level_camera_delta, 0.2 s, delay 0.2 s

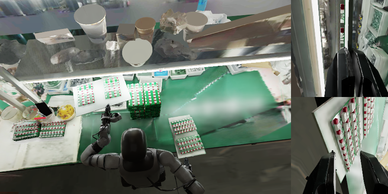R 245 1136 182, 13 50 86, 8 -87 49, 26. L -255 905 476, 0 6 100, 1 100 -6, 4. Camera 1191, -2 86 51, 100 2 0

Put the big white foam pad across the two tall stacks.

R500500500500500500499 L600494497501518502496
